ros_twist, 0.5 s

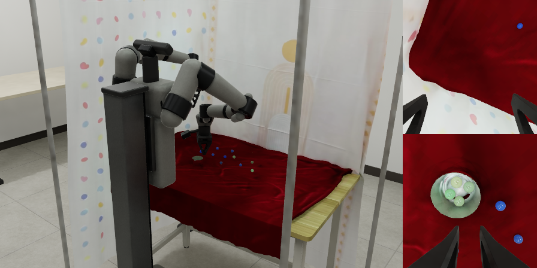R 367 55 58, 0 2 -100, 71 71 1, 22. L 532 258 228, 1 1 -100, -82 -57 -1, 89. Camera -1074 -1114 825, 73 60 -34, 64 -77 0

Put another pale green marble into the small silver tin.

right_twist: {linear: {x: 0.205, y: -0.117, z: -0.005}, angular: {x: 0.00, y: -0.01, z: 0.00}}
right_gripper: {position: 0.027}
left_twist: {linear: {x: 0.000, y: 0.000, z: 0.000}, angular: {x: 0.00, y: 0.00, z: 0.00}}
left_gripper: {position: 0.089}
